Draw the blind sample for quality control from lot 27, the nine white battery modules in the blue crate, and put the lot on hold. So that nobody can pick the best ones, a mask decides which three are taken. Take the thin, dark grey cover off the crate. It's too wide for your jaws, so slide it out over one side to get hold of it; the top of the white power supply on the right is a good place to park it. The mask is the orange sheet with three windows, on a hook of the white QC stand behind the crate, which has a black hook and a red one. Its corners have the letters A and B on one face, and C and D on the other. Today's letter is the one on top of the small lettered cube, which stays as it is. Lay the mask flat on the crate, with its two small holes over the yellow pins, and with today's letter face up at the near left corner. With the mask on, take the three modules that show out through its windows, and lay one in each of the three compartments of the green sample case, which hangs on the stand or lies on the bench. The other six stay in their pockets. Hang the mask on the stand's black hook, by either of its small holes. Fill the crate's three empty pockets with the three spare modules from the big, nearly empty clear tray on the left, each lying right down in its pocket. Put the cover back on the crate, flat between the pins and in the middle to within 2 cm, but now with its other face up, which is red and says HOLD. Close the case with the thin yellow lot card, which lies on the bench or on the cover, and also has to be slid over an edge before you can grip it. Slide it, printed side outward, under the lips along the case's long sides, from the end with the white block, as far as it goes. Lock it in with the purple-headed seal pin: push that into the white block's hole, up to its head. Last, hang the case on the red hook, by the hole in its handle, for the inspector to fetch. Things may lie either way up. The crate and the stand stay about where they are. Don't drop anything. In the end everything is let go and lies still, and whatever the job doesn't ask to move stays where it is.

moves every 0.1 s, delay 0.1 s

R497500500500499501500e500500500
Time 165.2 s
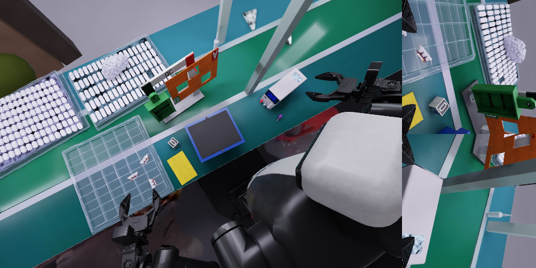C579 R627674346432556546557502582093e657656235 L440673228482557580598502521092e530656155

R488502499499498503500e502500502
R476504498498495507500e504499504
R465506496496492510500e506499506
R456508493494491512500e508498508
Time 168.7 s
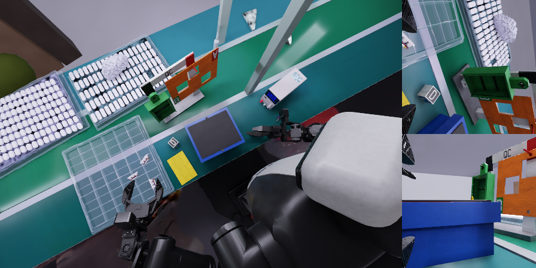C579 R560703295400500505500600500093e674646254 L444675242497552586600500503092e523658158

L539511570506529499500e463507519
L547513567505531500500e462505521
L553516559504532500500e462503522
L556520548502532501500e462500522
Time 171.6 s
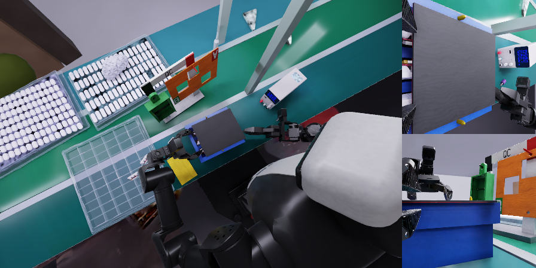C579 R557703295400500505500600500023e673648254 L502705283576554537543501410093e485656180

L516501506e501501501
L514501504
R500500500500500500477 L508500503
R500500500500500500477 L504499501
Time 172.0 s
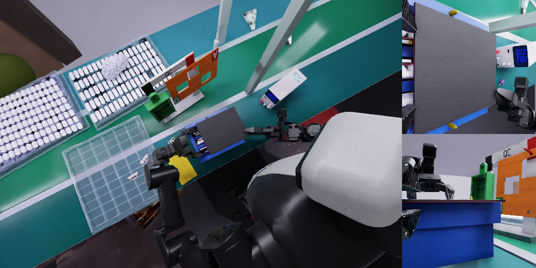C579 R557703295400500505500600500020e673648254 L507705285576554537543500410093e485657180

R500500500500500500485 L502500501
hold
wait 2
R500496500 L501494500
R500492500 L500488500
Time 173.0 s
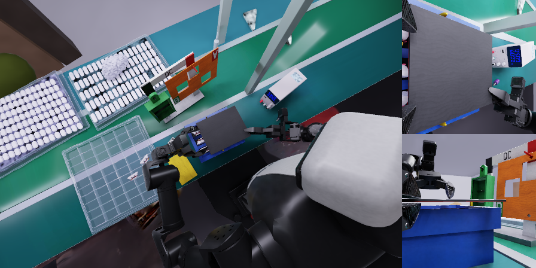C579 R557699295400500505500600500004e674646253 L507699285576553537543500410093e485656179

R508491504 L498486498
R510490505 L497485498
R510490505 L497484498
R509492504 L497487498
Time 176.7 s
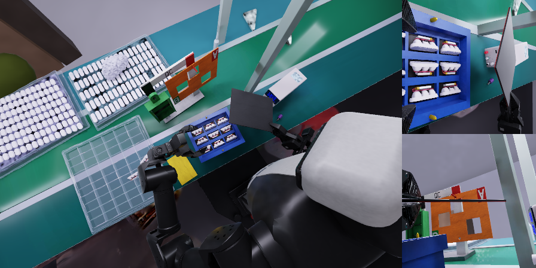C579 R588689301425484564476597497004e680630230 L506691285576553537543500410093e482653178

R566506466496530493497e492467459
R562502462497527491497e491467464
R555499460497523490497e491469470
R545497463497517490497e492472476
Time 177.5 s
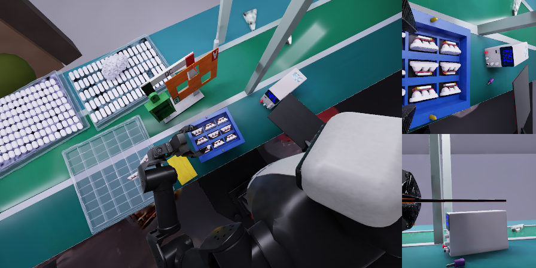C579 R627689280471498596496600501004e674611209 L506691285576553537543500410093e482653178

R500501498
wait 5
R500501506e502504504
R503502526502502500497e509513515
R505504553503505500497e517525532
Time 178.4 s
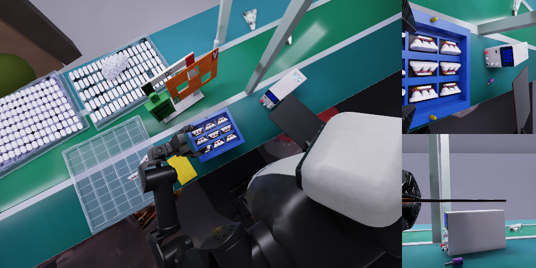C579 R628689281472498596497600501004e675612211 L506691285576553537543500410093e482653178

R503504574503506501497e522533548
R499503585502506501497e522535560
R495501586500505500497e519531567
R490499580498503500497e514524569
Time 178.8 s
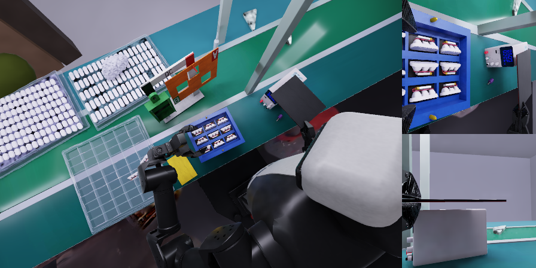C579 R631693310482497598499600503004e683623229 L506691285576553537543500410093e482653178

R488497568497502499497e510516564
R488496551497501498497e505509551
R490496531e502504532
R494497513e501501513
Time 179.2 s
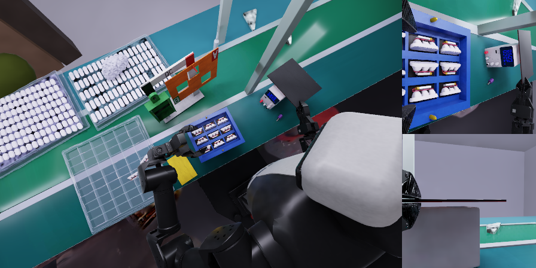C579 R629692334486502599501600498004e687630251 L506691285576553537543500410093e482653178

R498499503
hold
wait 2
R499506500
R500512500
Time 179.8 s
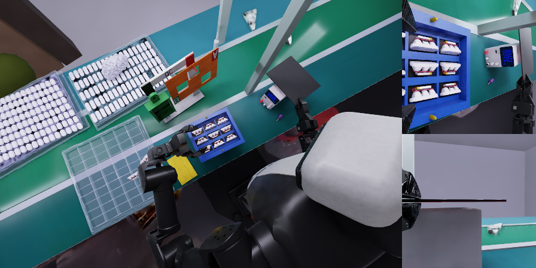C579 R628692336486502599501600498004e686630254 L506691285576553537543500410093e482653178

R500510500
R500507500
R500507500
R500506500
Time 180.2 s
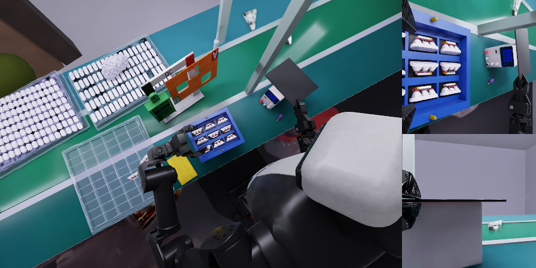C579 R628696336486502599501600498004e685632254 L506691285576553537543500410093e482653178

R500504501
R500503500499500500525
R500503499499500500525
R500502499499500500521
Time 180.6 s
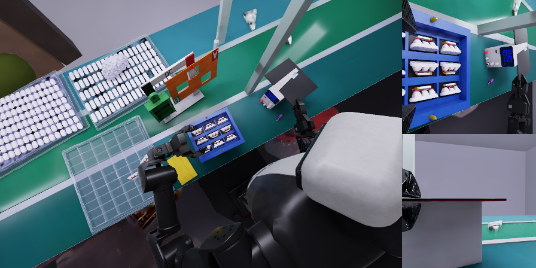C579 R628697336486502599501600498013e685633254 L506691285576553537543500410093e482653178

R500502499499500500509
R501502499
R501502499
R501502500
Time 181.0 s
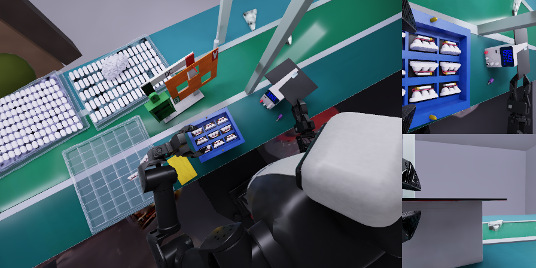C579 R627697336485502599501600498027e685633254 L506691285576553537543500410093e482653178

hold
R501502496
R502501492
R502501490
R501501490
R501501491
R501501492
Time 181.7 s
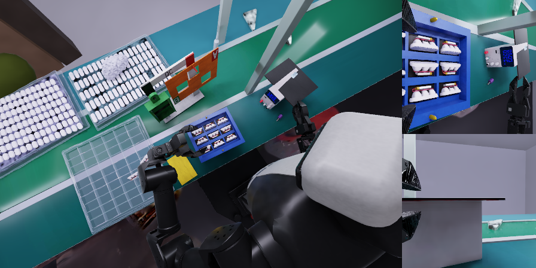C579 R628697333485502599501600498027e685632252 L506691285576553537543500410093e482653178

R501501494
R501501494
R501501494
R500501494
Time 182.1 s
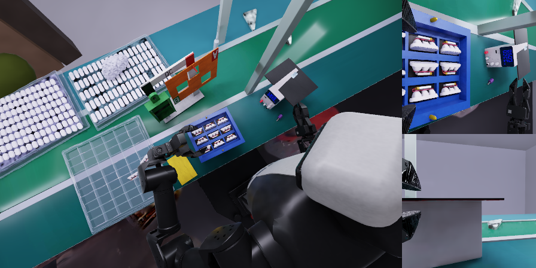C579 R628697331486502599501600498027e685632251 L506691285576553537543500410093e482653178

R500501495
R501501495
R501501494
R501501494
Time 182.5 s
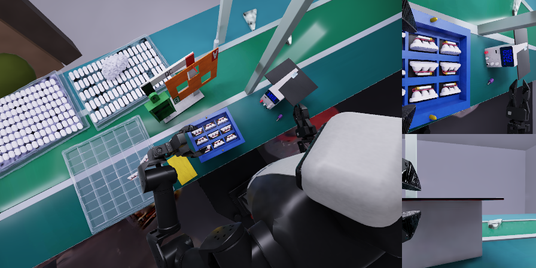C579 R629697329485502599501600498027e685632251 L506691285576553537543500410093e482653178

R501501494
R501501495
R501501495
R501501495
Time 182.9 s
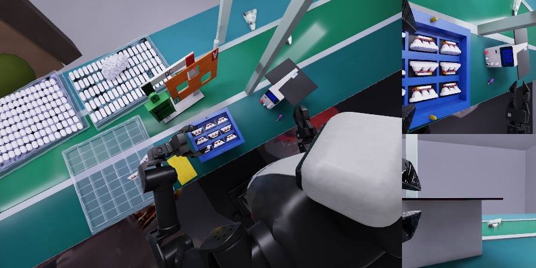C579 R629697328486502599501600498027e685631250 L506691285576553537543500410093e482653178

R501501494
R500501496
R500501497
hold
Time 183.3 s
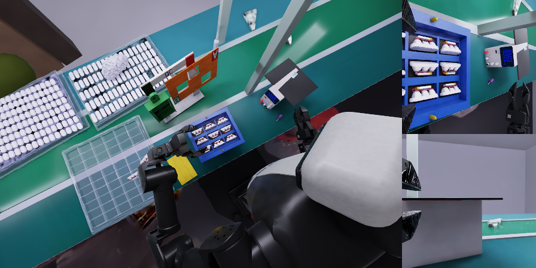C579 R629697326485502599501600498027e686631249 L506691285576553537543500410093e481653178

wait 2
L498500500e499500501
L495502501502501504500e498499501
L490505503505503510500e497498501
L486507505508506515500e495497502
L482508505509508518500e494497503
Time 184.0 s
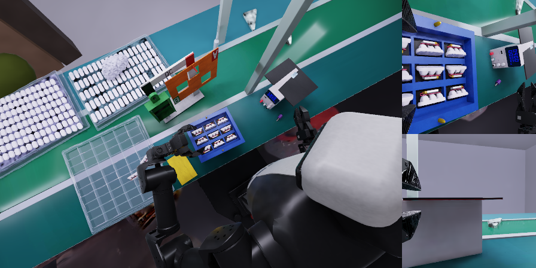C579 R629697326486503599501600497027e686631249 L503693285572559537540509409093e481653178

L479511504510510521500e493496503
L477512503511512524500e493495502
L476513500511515526500e492494502
L476514498510517527500e491493503
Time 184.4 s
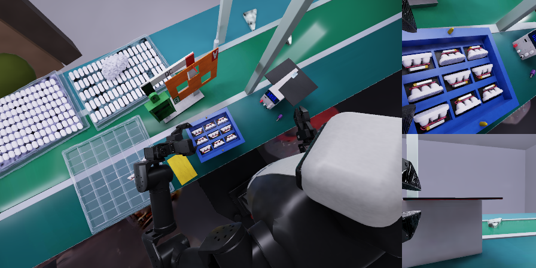C579 R629697326486503599501600497027e686631249 L495697287556574537518533407093e478651179

L475515495508519528500e491493503
L475517491506521528500e491493503
L474518487504523527500e491493503
L472520483501524526500e491492503
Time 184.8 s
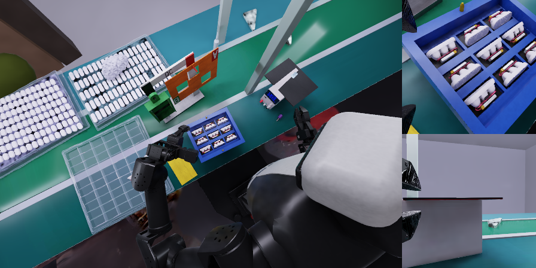C579 R629697326486503599501600497027e685631249 L484704284532589533475542413093e474648180

L471519480499523525500e491492503
L470519478497522523500e492493501
L471517476496521521500e493493501
L471515476494518518500e494494501
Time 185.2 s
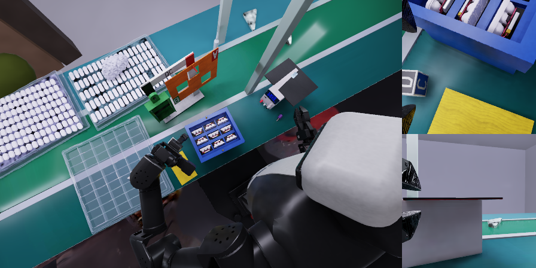C579 R629697326486503599501600497027e685631249 L472712275509597524435524428093e471645181

L473512477494515515500e495495501
L476509481494512512500e496496501
L482506485495509509500e497497501
L489503491497505505500e498498500
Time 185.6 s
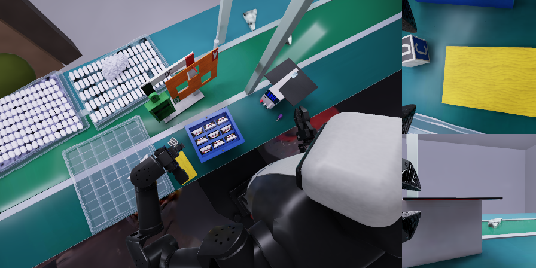C579 R629697326486503599501600497027e685631249 L462717267493599516419503442093e469644181

L496502496e499499499
hold
hold
hold
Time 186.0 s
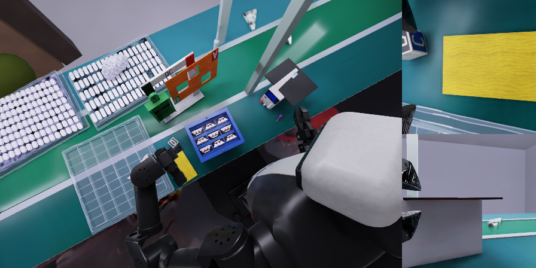C579 R629697326486503599501600497027e686631249 L460717265491599514417500444093e469643181

hold
L500506500500500500467
L499512500500500500467
L501515500500501500472
L503515500500501500486
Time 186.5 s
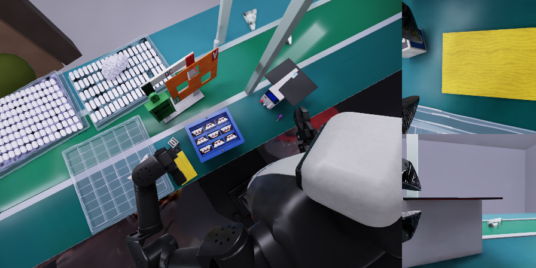C579 R629697326486503599501600497027e686631249 L459720265490598514417499444068e469644182

L503515500
L503516500
L502516499
L503516499
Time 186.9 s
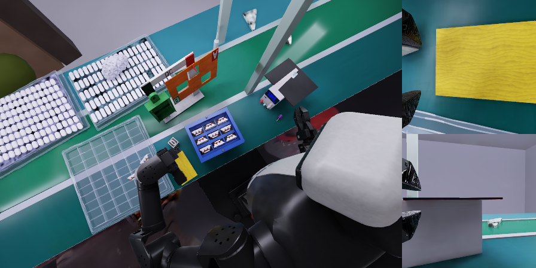C579 R629697326486503599501600497027e686631249 L459726265489598515417499445060e471646182

L502514499
L503512500
L503512499
L508507496
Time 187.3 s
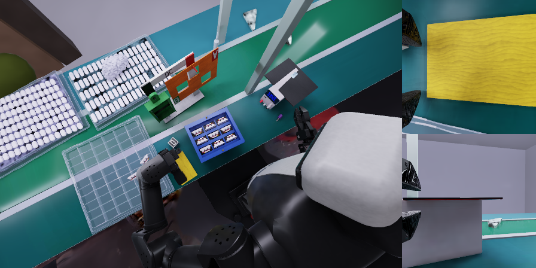C579 R629697326486503599501600497027e686631249 L459731265489598514416499445060e472647182

L512503491
L514502488
L509502490
L509501490
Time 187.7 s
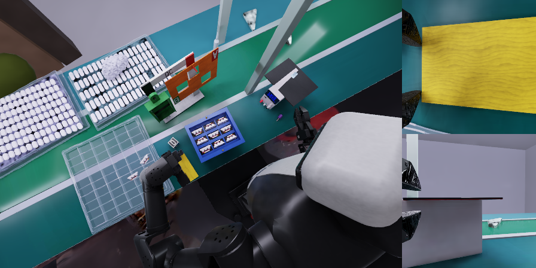C579 R629697326486503599501600497027e686631249 L462732263490598515417500445060e473647179

L511501488
L512502487
L512502487
L512501487
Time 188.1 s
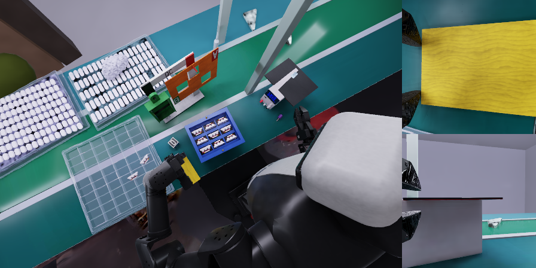C579 R629697326486503599501600497027e686631249 L466732259490598515417500445060e475647175

L510501490
L510502490
L510502490
L510501489
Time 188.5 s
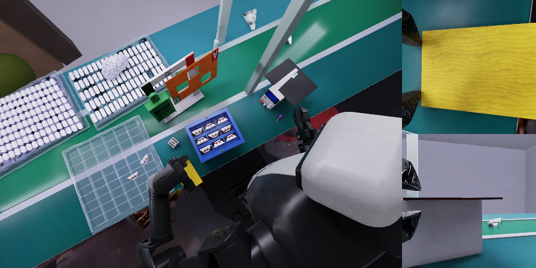C579 R629697326486503599501600497027e686631249 L470732256490598515417500445060e476646172

L509501489
L506502492
L503496496
L501490499
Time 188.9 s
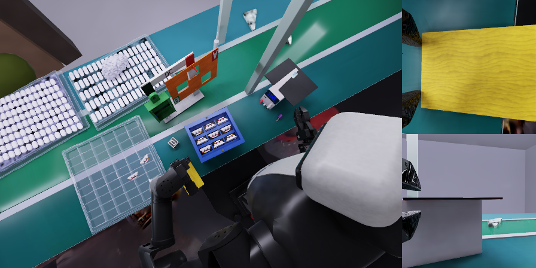C579 R629697326486503599501600497027e686631249 L472732253490598515417500445060e477646169

L499486501
L498485502
L498484502
L498485503
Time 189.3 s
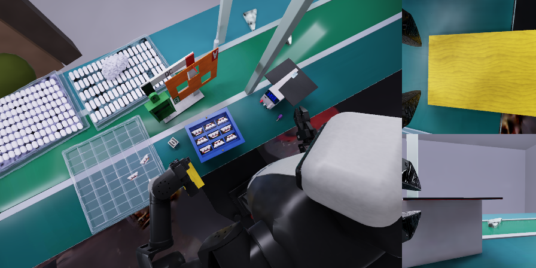C579 R629697326486503599501600497027e686631249 L472727253490599514417500445060e476644169

L498491502
L498497501
hold
hold
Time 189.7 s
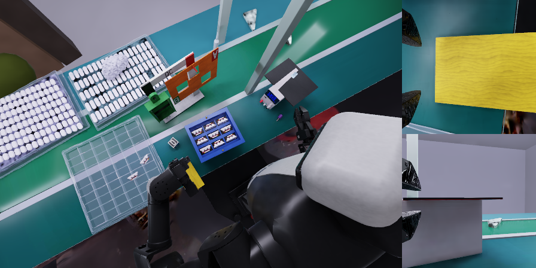C579 R629697326486503599501600497027e686631249 L472724254490598514417500445060e474643169

L498499503500499501500e499500502
L491498513502498504500e497500505
L483495526506497509500e495500509
L477490539510497513500e493499512
L474482551513497516500e490498515
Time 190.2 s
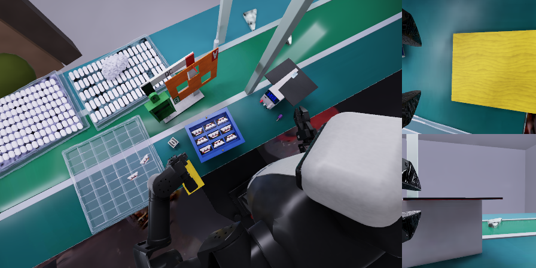C579 R629697326486503599501600497027e686631249 L466723261480596519419495442060e473643171

L472472560517498518500e488497518
L473460567520499518500e488495519
L478449569523500518500e488494519
L484437569526501518500e488493518
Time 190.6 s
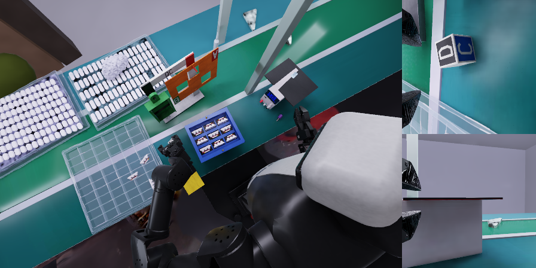C579 R629697326485503599501600497027e686631249 L453709286455579541424490436060e469642178

L494432562526503517500e488492517
L503429555525505515500e489491515
L510433545523506513500e490491513
L513441534520506510500e492492510
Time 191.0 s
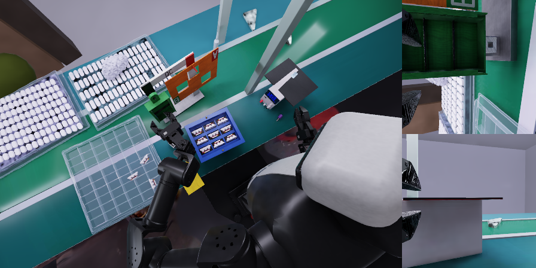C579 R629697326485503599501600497027e685631249 L449681310441546567423495436060e464639184

L514456522515506507500e494494506
L510473512509504504500e497496503
L505490504503501501500e499499502
L502498501
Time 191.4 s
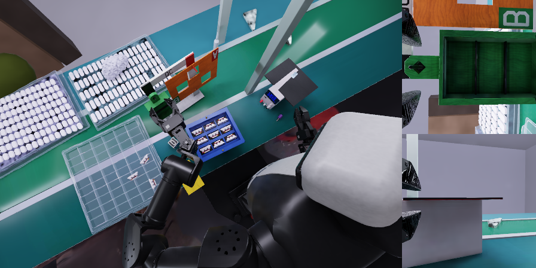C579 R629697326485503599501600497028e685631249 L453665318442527577420500440060e462636187

hold
L502500501
L502500501
hold
hold
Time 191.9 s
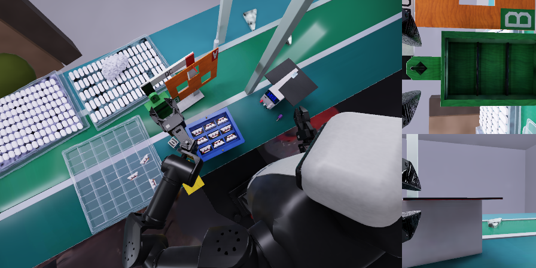C579 R629697326485503599501600497028e685631249 L453665319442527577420500440060e462637187

hold
L498503504500500500492
L494505509500500500492
L491505511500500500493
L491504510
L491504510
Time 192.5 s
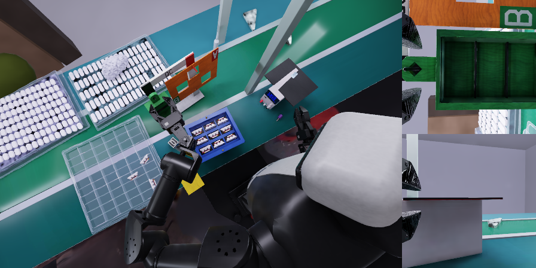C579 R629697326485503599501600497028e686631249 L451667322442527577420500440053e463638190

L491505511
L491504511
L492504510
L495502506
